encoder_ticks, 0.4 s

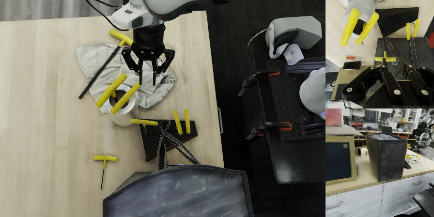R joints 6 12 -22 -107 44 107 -114, 606 -10 293, 11 60 -80, -98 20 1, 32. Camera 600 324 1131, -3 -28 -96, -99 11 0
2116,2186,1796,830,2548,3266,754,32

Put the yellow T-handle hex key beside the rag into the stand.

done
